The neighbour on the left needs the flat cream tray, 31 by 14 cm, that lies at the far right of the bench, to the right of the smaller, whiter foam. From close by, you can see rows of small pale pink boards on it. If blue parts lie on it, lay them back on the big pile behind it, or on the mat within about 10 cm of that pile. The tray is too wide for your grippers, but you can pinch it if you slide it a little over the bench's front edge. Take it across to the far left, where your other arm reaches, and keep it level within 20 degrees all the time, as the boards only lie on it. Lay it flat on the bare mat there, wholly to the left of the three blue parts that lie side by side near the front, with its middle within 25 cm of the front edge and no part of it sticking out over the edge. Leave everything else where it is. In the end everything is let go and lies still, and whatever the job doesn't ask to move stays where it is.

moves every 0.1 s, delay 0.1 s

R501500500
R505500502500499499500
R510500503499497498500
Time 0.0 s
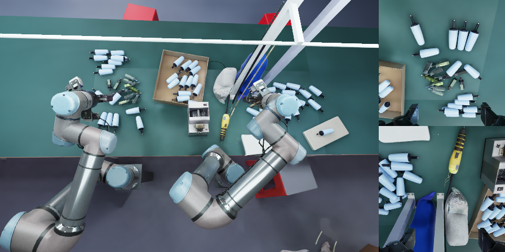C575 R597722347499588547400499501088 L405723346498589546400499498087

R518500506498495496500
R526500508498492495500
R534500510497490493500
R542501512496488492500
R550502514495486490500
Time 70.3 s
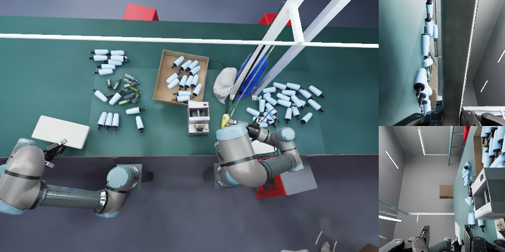C575 R569756325406500535500600499050 L330797301571500570500400500022

L485514428500481499490
L490511442500485499490
L494508459500489499490
L497506473500493500490
L499504485500496500490
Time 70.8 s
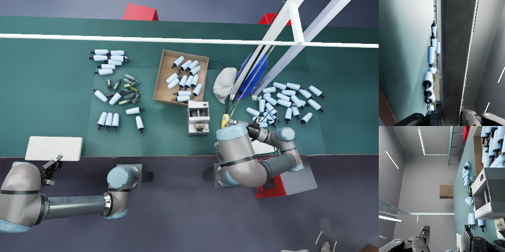C575 R569756325406500535500600499050 L326800281557500582500400500022

L500503492
L501502496
L501501498
hold
hold
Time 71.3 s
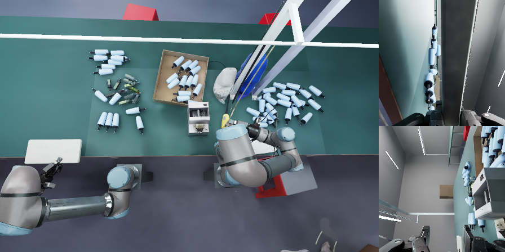C575 R569756325406500535500600499050 L326801278555500584500400500022

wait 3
L500506500
L500512501
L500515501
L500519501
L500520501
L500520501
L500520502
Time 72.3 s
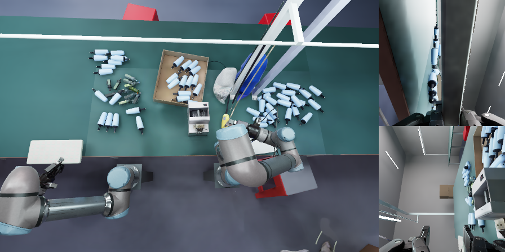C575 R569756325406500535500600499050 L326805278555500584500400500022

L500519502
L499518502
L499516502
L499513501
L499511501
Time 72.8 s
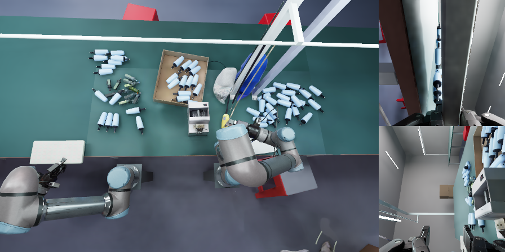C575 R569756325406500535500600499050 L326811278555500584500400500022

L499510501
L499510501
L499510501
L499509502
L499508502
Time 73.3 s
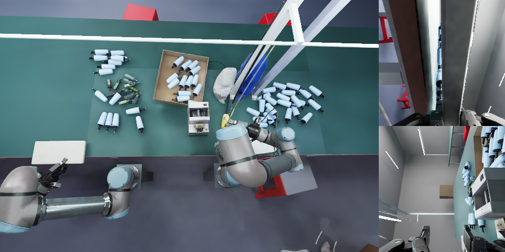C575 R569756325406500535500600499050 L326814278555500584500400500022

L499507502
L499506501
L499506501
L499505501
L499505501
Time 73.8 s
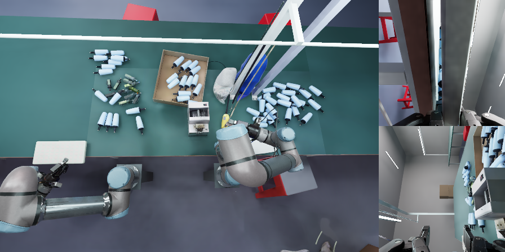C575 R569756325406500535500600499050 L326816278555500584500400500022

L498505501
L498505501
L498504501
L499504501
L499504501
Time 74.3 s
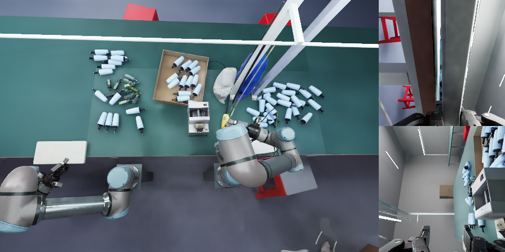C575 R569756325406500535500600499050 L326817278555500584500400500022

L499504501
L499504501
L499504501
L499504501
L499503501500500500522
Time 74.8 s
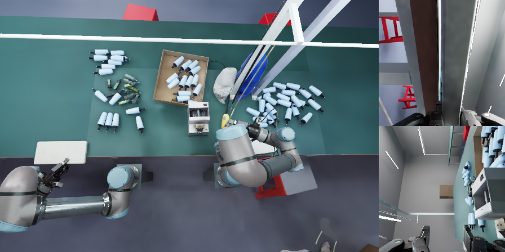C575 R569756325406500535500600499050 L326819278555500584500400500022

L499502501500500500522
L499501501500500500522
L499501501500500500522
L498501501500500500514
hold
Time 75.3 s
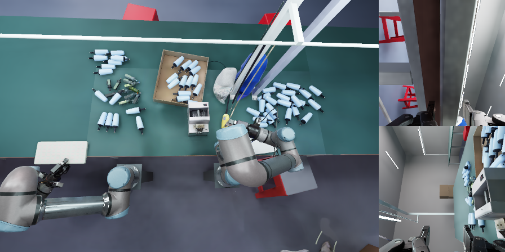C575 R569756325406500535500600499050 L326819279555500584500400500043

hold
hold
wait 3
L499500494
L497500488
L497500485
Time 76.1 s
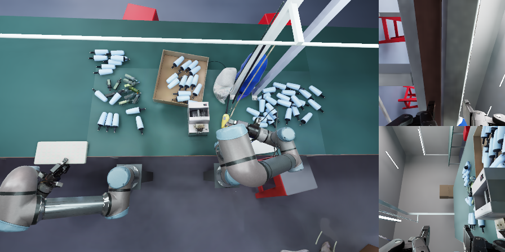C575 R569756325406500535500600499050 L325819279555500584500400500043

L495500481
L495501479
L494501479
L493500478
L492499478
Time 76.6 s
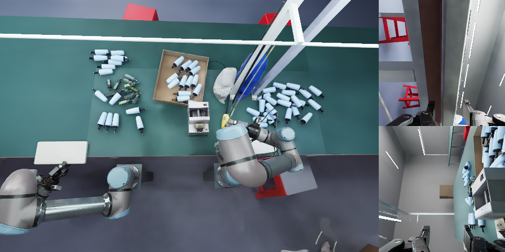C575 R569756325406500535500600499050 L324820273555500584500400500043

L492498479
L489496482500500500460
L486494485500500500460
L485493488500500500460
L482494495
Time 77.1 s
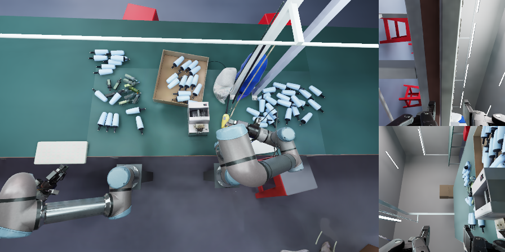C575 R569756325406500535500600499050 L321819268555500584500400500035

L481495500500500500471
L481496504500500500485
L485497510
L488498515
L492499517
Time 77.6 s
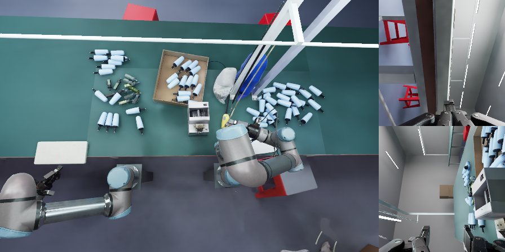C575 R569756325406500535500600499050 L316817268555500584500400500000

L495500520
L497500522
L498500522
L500500522
L501500523
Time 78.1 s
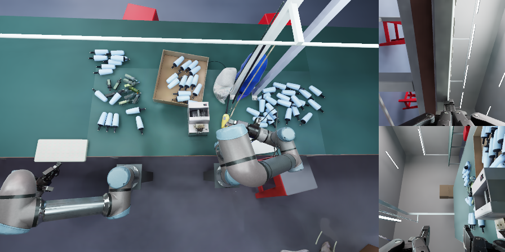C575 R569756325406500535500600499050 L314817273555500584500400500000

L501499522
L501499523
L500499523
L500499522
L500499523
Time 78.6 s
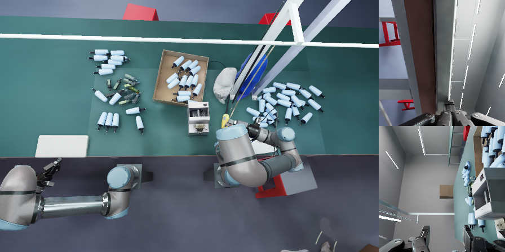C575 R569756325406500535500600499050 L314817280555499584499400500000

L501498523
L501498521
L501498516
L501499511
L499496502
